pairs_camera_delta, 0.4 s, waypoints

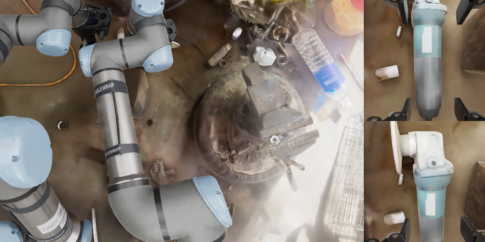R -149 -238 1160, -23 16 96, -12 98 -19, 66. L -263 -249 1165, 17 26 95, -12 96 -24, 58. Camera 1242, 0 -16 -99

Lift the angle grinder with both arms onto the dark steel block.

R: position x=-6 y=+20 z=+111 rotation rx=+0.1 ry=+0.5 rz=-1.1 grip=+12 | L: position x=+1 y=+21 z=+112 rotation rx=+1.0 ry=+0.7 rz=-0.9 grip=+19
